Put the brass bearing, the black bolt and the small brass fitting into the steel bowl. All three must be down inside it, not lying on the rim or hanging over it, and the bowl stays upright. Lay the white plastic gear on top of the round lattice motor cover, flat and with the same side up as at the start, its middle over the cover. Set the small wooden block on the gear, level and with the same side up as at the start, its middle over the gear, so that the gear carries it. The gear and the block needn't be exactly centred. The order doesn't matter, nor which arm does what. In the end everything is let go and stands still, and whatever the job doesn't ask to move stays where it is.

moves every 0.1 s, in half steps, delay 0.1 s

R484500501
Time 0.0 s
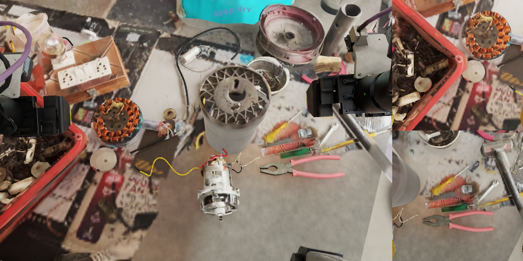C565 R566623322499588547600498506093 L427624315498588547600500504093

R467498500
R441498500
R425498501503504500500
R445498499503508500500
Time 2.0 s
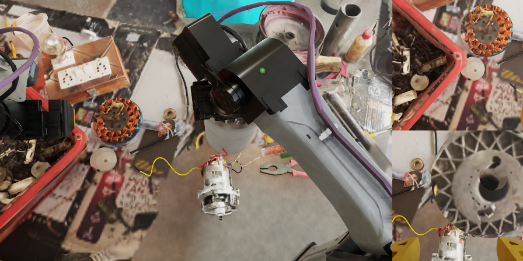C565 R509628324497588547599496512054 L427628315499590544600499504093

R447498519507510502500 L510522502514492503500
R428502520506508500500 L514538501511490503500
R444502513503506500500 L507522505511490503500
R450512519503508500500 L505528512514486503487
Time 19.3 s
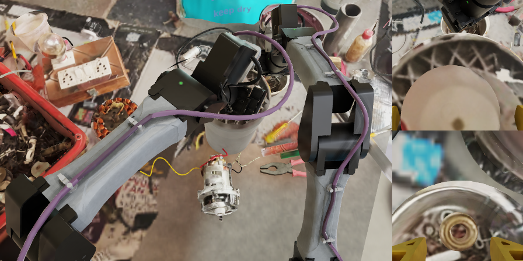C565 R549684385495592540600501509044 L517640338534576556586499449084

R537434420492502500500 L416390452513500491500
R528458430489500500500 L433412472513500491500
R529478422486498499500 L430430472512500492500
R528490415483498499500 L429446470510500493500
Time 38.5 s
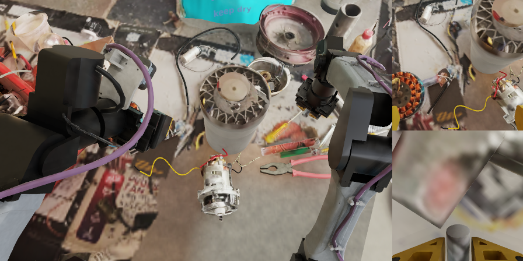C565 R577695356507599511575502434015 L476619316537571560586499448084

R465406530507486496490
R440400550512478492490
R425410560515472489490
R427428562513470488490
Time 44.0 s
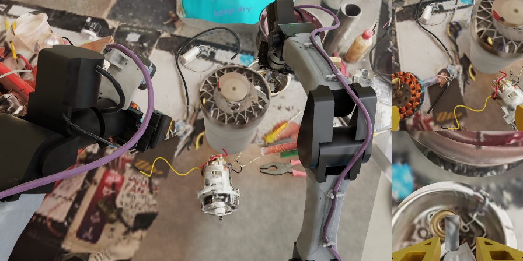C565 R555678384513589544596500472022 L476619316537571560586499448084

R578496502524488494500
R578506499526484495500
R585498509533482494513
R590484518540480493513
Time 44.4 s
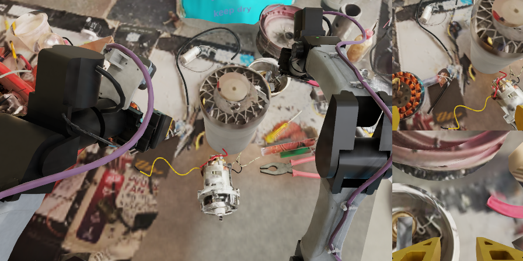C565 R568679380513586549597500474025 L476619316537571560586499448084

R584478521543480493508
R581478523544478492540
R574480524541478492540
R565482524539480492530
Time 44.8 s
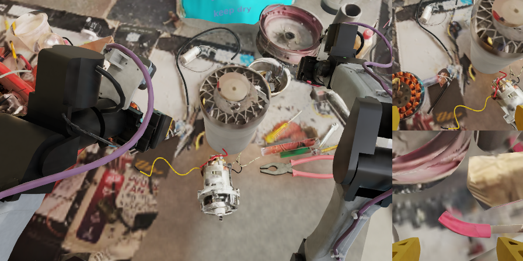C565 R584681380512578562598501480074 L476619316537571560586499448084

R544478522531482493510
R531484525527484494508
R523492525523486495500
R522504524521488497500
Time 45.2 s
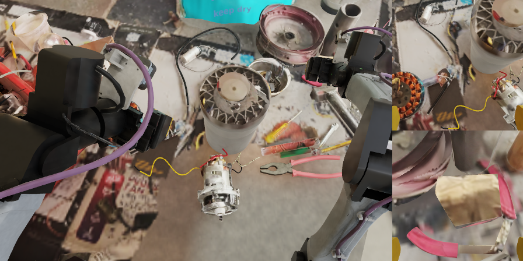C565 R591679382511571570599500484085 L476619316537571560586499448084

R523516517517490498500
R521526511510492499500
R514536512506492500500
R507544513504492502500
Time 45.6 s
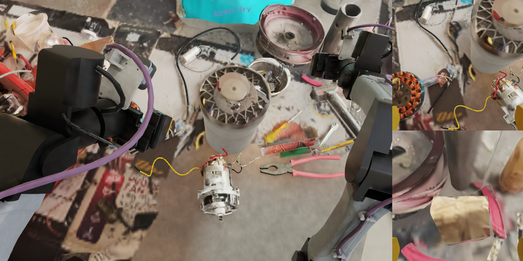C565 R594676384510565576599499487085 L476619316537571560586499448084

R504546516504494502500
R505542517506494500500
R508536517507494499500
R505530514506496500500
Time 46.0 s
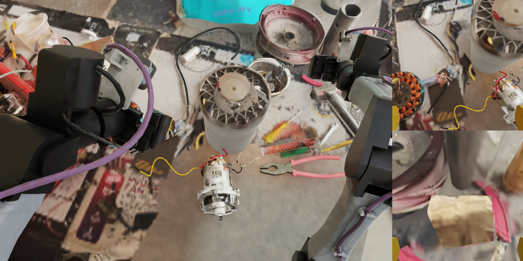C565 R594679385509565576599500488085 L476619316537571560586499448084

R505526512506496500500
R505522509
R505522509
R505524506
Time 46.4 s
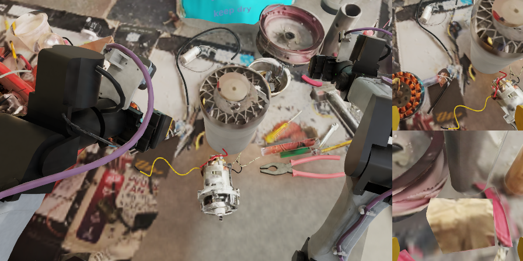C565 R594680386509564577599499489085 L476619316537571560586499448084

R505526506
R506524503
R504516499
R501508499
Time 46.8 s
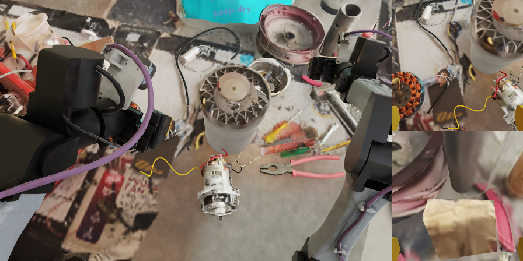C565 R595682387508563578599500490085 L476619316537571560586499448084

R499504499
R497506497
R497506497
R499506496
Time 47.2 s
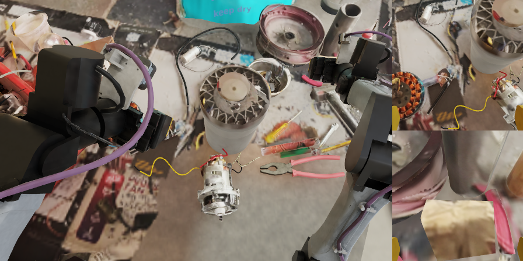C565 R595682387508562578600500490085 L476619316537571560586499448084

hold
hold
R500510506496500501500
R501520516
R500526524
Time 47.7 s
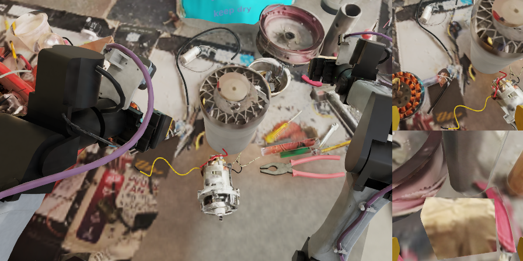C565 R595685387507563577600500490085 L476619316537571560586499448084

R501518531497500500500
R504502534
R506490533
R504490529
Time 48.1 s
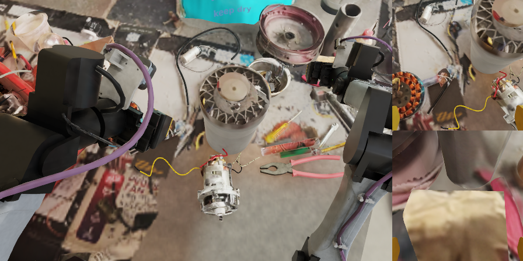C565 R596690390507565576600501490085 L476619316537571560586499448084

R503496524
R501496521
R501496521
R499496523
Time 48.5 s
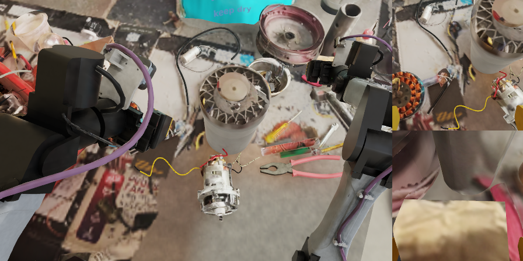C565 R596691392507565576600501490085 L476619316537571560586499448084

R499496520
R498494515
R497494514
R495492513
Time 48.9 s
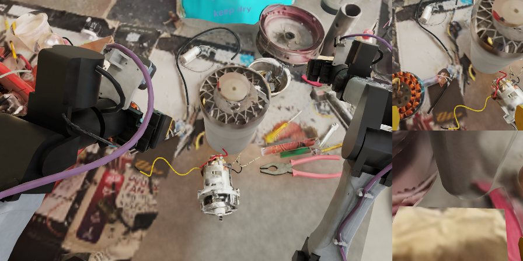C565 R597692393507564576600500490086 L476619316537571560586499448084

R495492513
R495492513
R495492510
R497494506
hold
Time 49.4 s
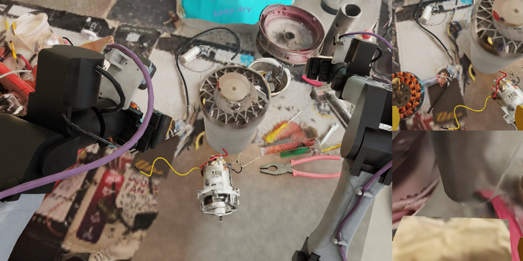C565 R596691395507563577600500491086 L476619316537571560586499448084

hold
R503502497
R503500497
hold
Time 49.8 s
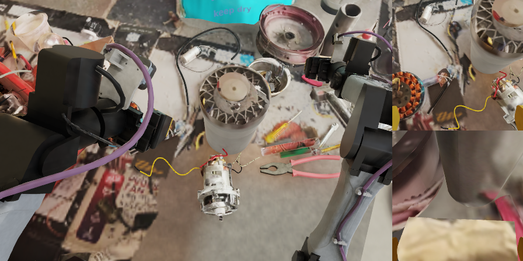C565 R596691394507564577600500491086 L476619316537571560586499448084

R503498500
hold
hold
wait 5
R503498500500500500466
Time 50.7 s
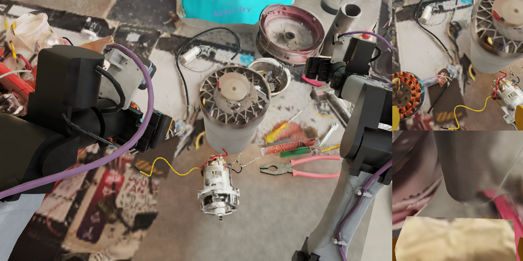C565 R596691394507564576600500491086 L476619316537571560586499448084

R503498500500500500466
R500498500500498500481
R501498499500500500487
R500498500500500500487
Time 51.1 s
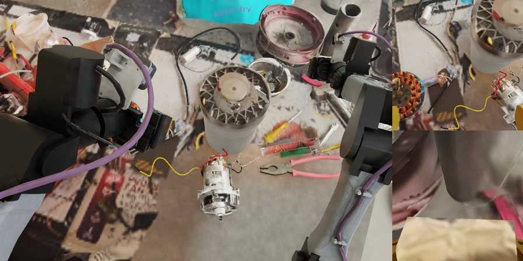C565 R596691394507564576600500491065 L476619316537571560586499448084

R500498500500498500487
R500484494
R499468490
R491442481
R481416471499496499490
R461384457499492499490
R446356450503490497490
R427352442503486497490
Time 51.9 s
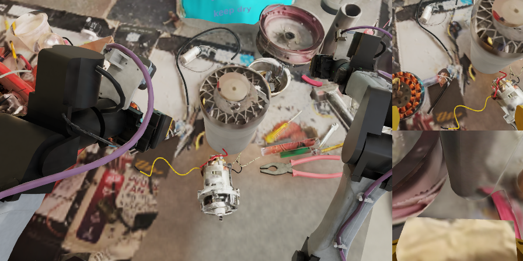C565 R594683391506567574600501491065 L476619316537571560586499448084

R411366438499484499490
R402386432494482500490
R404400428490480501490
R407404425490482501490
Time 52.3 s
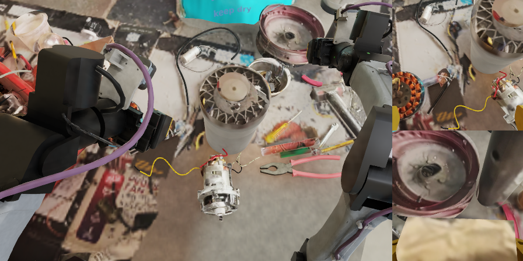C565 R581659384500566576600501499065 L476619316537571560586499448084

R410398425492480500490
R410384431497480500490
R409370434501480499490
R407368434504480499490
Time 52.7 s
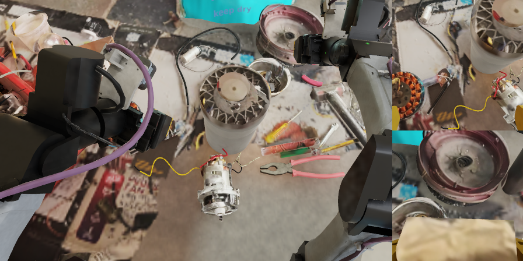C565 R568646375493569572600502507065 L476619316537571560586499448084

R404372428504480499490
R401388422506482500490
R400400418507484502490
R409422421514488506490
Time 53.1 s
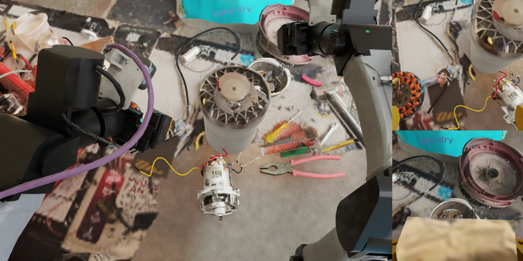C565 R553631368486568572598502518065 L476619316537571560586499448084

R418434429521492508490
R428446436527494508490
R455464460522498507490
R453470473522498507490
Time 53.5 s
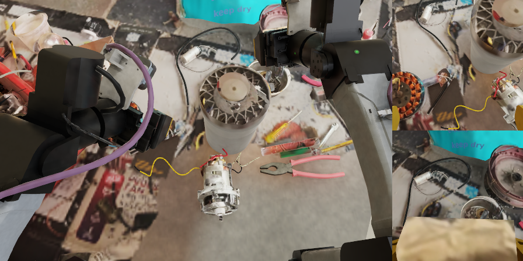C565 R538624355478563574596503526065 L476619316537571560586499448084

R447472472524498505490
R431474460524496505490
R446466468521498505490
R455472471518500505490
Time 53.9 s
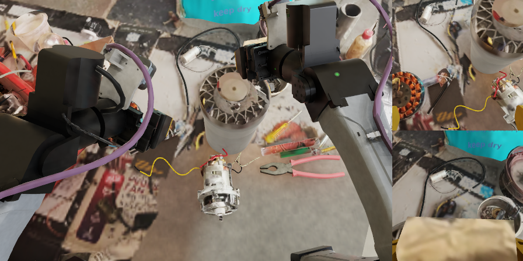C565 R529625351475561575595503530065 L476619316537571560586499448084

R461484476515504502490
R459498470510502499490
R467494476510500502490
R485498487507504502490
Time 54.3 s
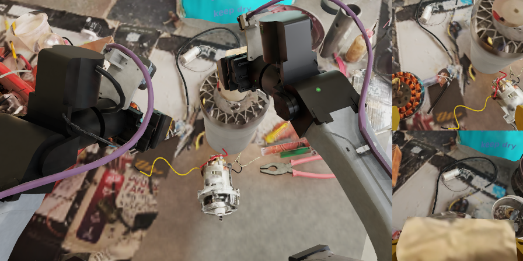C565 R520627346473561574594501533065 L476619316537571560586499448084

R499504490506506500490
R499508493503504500490
R495510491
R495510491503500500490
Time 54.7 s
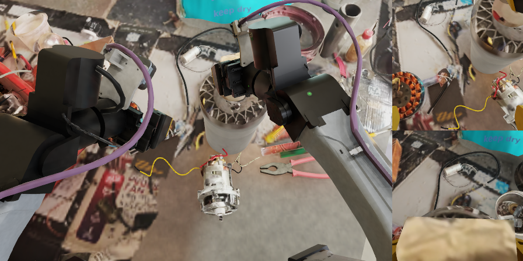C565 R520629345475563574595501532065 L476619316537571560586499448084

R496508493
R499504496503500500490
R499508496
R499514496501500499490
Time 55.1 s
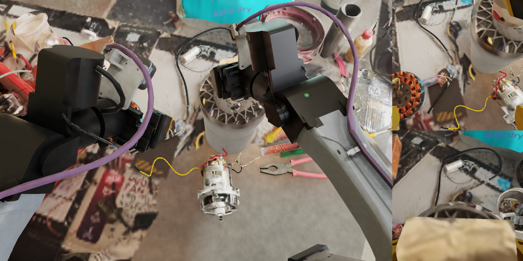C565 R519630345475564573595501532065 L476619316537571560586499448084

R500518497499500499490
R499512499
R499510499
R499510499
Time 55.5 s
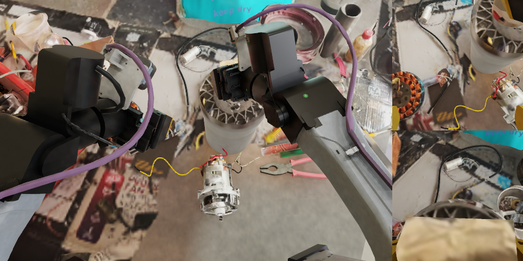C565 R519632345475565572595501532065 L476619316537571560586499448084

R499508499
R499506499
hold
R497494503
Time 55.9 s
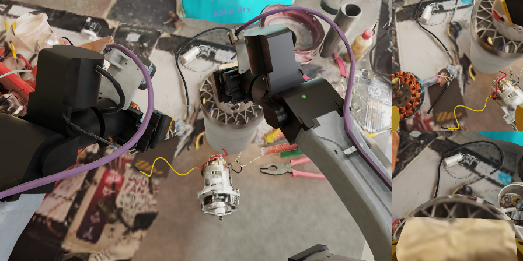C565 R519633344476566571595501532065 L476619316537571560586499448084

R499492501
R499492501
R500492500
R500494500
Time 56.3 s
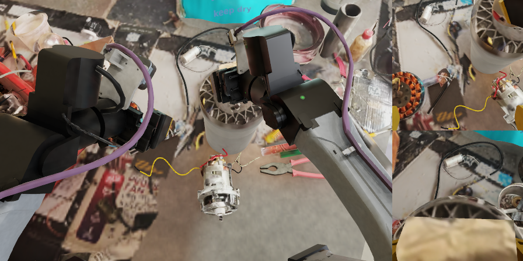C565 R519634344476565572595500532065 L476619317537571560586499448084

R500494500
R501494499
R501494499
R501494499
R501494499
R501494499
R501496499
hold
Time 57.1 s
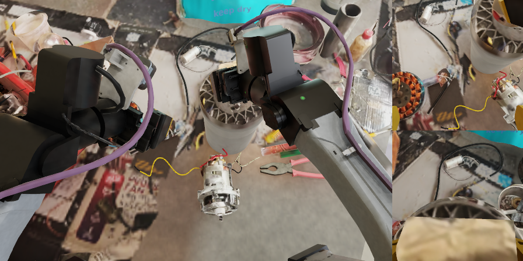C565 R519633344475565572595500532065 L476619317537571560586499448084

hold
hold
hold
R500500500500500500518
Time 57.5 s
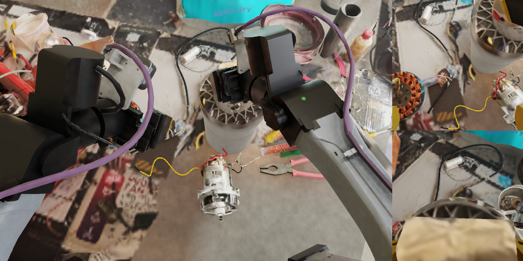C565 R519633344475565572595500532065 L476619317537571560586499448084

R500500500500500500518
R500500500500500500514
hold
R500506500
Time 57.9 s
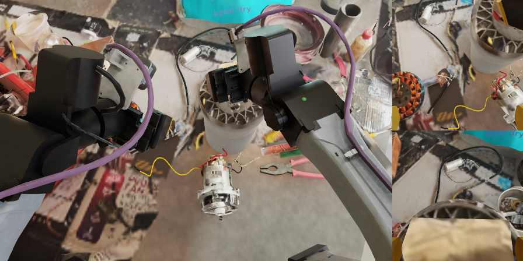C565 R519632345475564573595500532081 L476619317537571560586499448084

R500506500
R502494493
R505484487
R508464476
R513446464
R519428447
R523424433
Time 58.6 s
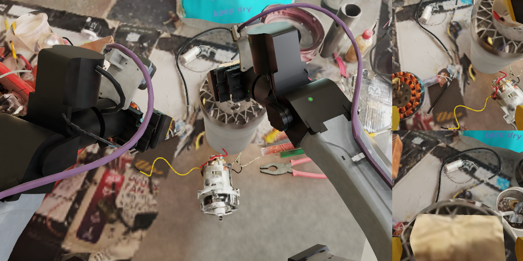C565 R520626342475562574595501532081 L476619317537571560586499448084

R524448432494500497500
R521474440492500497500
R516496453487500495500
R513504464487500495500
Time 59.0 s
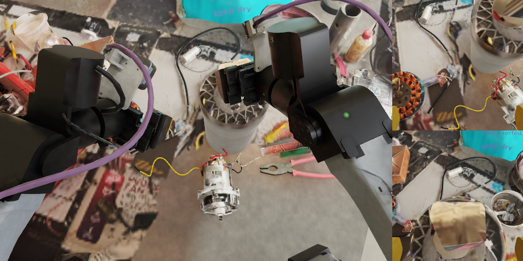C565 R523617334474561575595500532081 L476619317537571560586499448084

R508502471490500495500
R510496472493502498500
R510492472
R510492472
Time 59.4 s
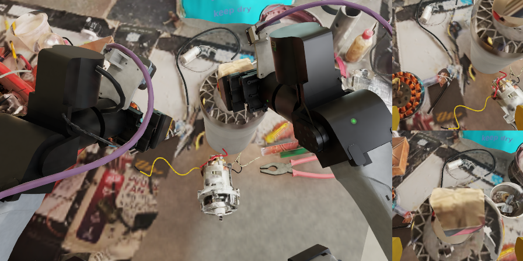C565 R524617331475563574595500532081 L476619317537571560586499448084

R510494472
R507496478
R506500483494500497500
R505502487494500497500
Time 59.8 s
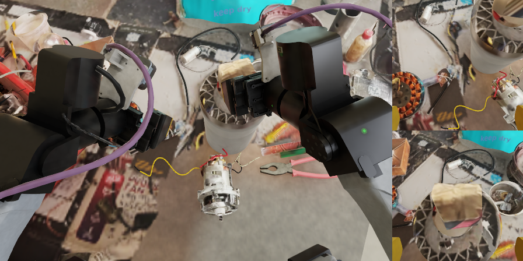C565 R525616329475562574595501532081 L476619317537571560586499448084

R503502489494500497500
R502502490
R502502490
R502500493
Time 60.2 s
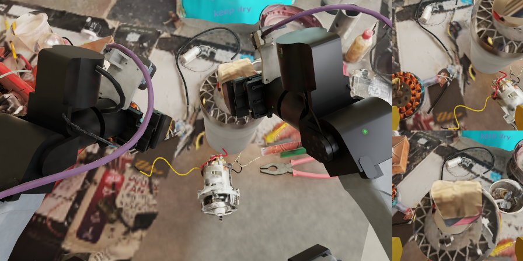C565 R525616328475563573595500532081 L476619317537571560586499448084

R502498496
hold
hold
hold
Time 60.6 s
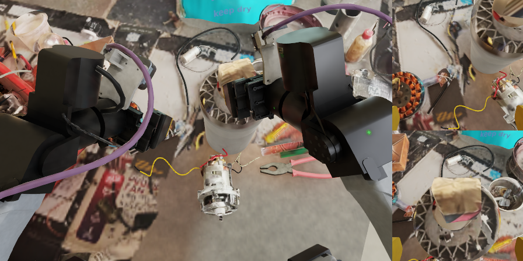C565 R526616327475564573595500532081 L476619317537571560586499448084

hold
hold
hold
hold
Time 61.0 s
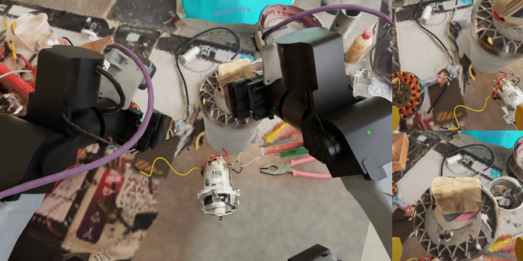C565 R526616327476564573595500532081 L476619317537571560586499448084

hold
hold
hold
hold
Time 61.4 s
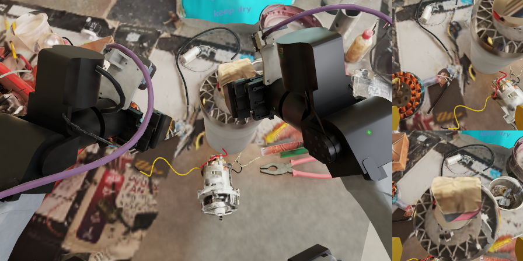C565 R526616327476564573595500532081 L476619317537571560586499448084

hold
hold
hold
hold
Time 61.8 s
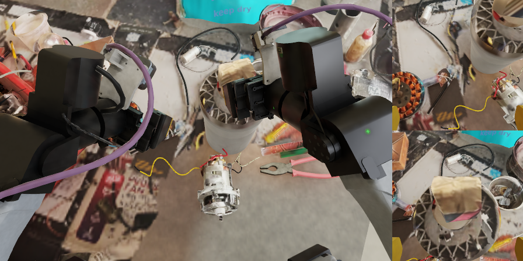C565 R526616327476564572595500532081 L476619317537571560586499448084

done
